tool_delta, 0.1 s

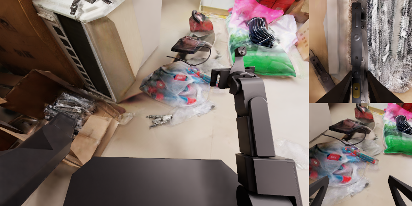R 296 411 386, 10 53 84, 99 -13 -3, 99. L -467 758 263, -35 93 12, 35 1 94, 25. Base. Camera 794, 2 86 51, 100 -2 0

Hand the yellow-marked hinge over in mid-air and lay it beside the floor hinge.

R500500500500500500498 L500500500500500500475 B500500500
